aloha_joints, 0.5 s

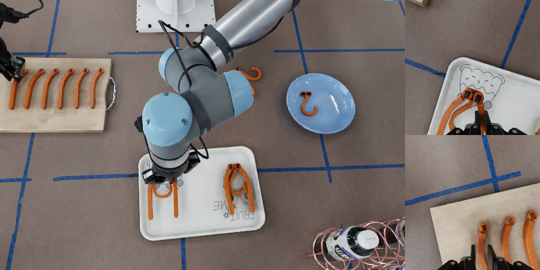R joints 33 -101 114 -62 112 -99, 310 -457 46, 0 0 -100, 28 96 0, 24. L joints -39 -164 -40 -106 -116 99, 627 -27 67, 0 1 -100, -34 94 1, 11. Camera 857 -12 814, -41 8 -91, 7 100 6
[-0.687, -2.859, -0.699, -1.850, -2.027, 1.725, 0.12, 0.576, -1.764, 1.982, -1.082, 1.948, -1.732, 0.27]

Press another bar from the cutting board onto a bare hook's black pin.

[-0.683, -2.871, -0.644, -1.896, -2.025, 1.696, 0.00, 0.565, -1.761, 1.966, -1.069, 1.943, -1.732, 0.27]
